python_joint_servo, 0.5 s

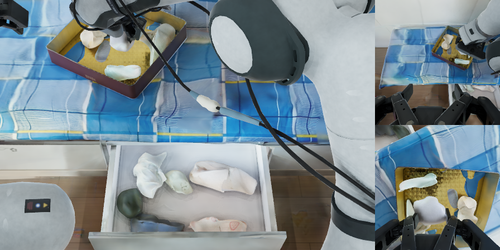R joints 39 35 0 -92 -5 137 -113, 582 176 107, 17 7 -98, 41 90 13, 57. L joints 9 -64 4 -163 -3 127 12, 347 338 344, 48 0 -88, 0 -100 0, 89. Camera -199 -3 851, 57 1 -82, 2 -100 0
right.servo_j([0.687, 0.604, -0.007, -1.606, -0.082, 2.383, -1.981])
right.gripper.move(0.057)
left.servo_j([0.151, -1.117, 0.063, -2.847, -0.044, 2.218, 0.204])
left.gripper.move(0.089)

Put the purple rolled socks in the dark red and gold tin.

right.servo_j([0.679, 0.620, -0.014, -1.584, -0.082, 2.353, -1.980])
right.gripper.move(0.017)
